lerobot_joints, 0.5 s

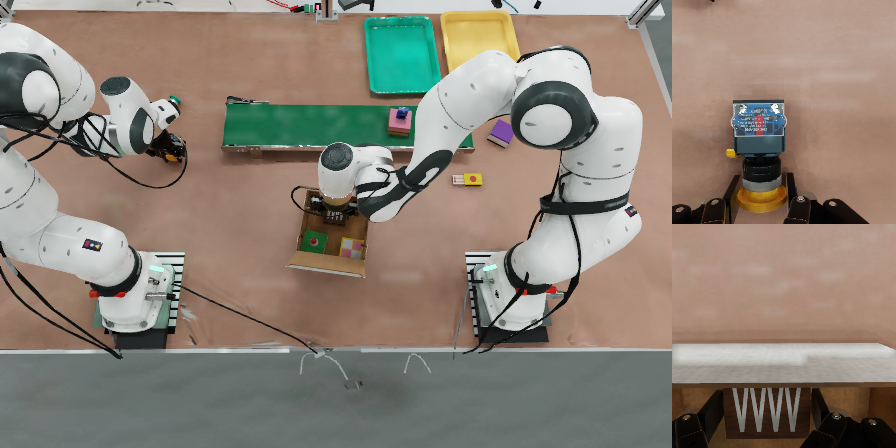R joints 28 33 38 -128 -40 148 105, 183 -28 28, 0 0 -100, -15 -99 0, 75. L joints -12 12 4 -158 -10 169 3, 380 487 17, 0 0 -100, -1 -100 0, 40. Camera -224 -12 1124, 33 -2 -95, -1 -100 1
{"right_j1.pos": 27.5, "right_j2.pos": 32.9, "right_j3.pos": 38.4, "right_j4.pos": -127.8, "right_j5.pos": -39.9, "right_j6.pos": 147.9, "right_j7.pos": 105.4, "right_grip.pos": 84, "left_j1.pos": -12.2, "left_j2.pos": 12.2, "left_j3.pos": 4.3, "left_j4.pos": -157.6, "left_j5.pos": -10.0, "left_j6.pos": 169.5, "left_j7.pos": 2.6, "left_grip.pos": 45}

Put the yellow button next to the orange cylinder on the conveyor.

{"right_j1.pos": 24.1, "right_j2.pos": 28.1, "right_j3.pos": 42.9, "right_j4.pos": -129.3, "right_j5.pos": -34.5, "right_j6.pos": 145.2, "right_j7.pos": 102.0, "right_grip.pos": 85, "left_j1.pos": -14.7, "left_j2.pos": 0.3, "left_j3.pos": 7.0, "left_j4.pos": -158.0, "left_j5.pos": -2.0, "left_j6.pos": 157.8, "left_j7.pos": -0.9, "left_grip.pos": 29}
